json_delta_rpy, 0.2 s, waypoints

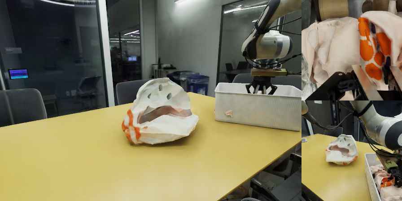R 502 -331 92, 0 0 -100, 79 62 0, 32. Camera 2 537 343, 86 -43 -26, -45 -89 -3

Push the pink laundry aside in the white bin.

{"arm": {"position": {"x": -0.5, "y": 0.6, "z": 12.0}, "rotation": {"roll": 0.3, "pitch": 0.2, "yaw": -0.1}, "grip": 0.00}}
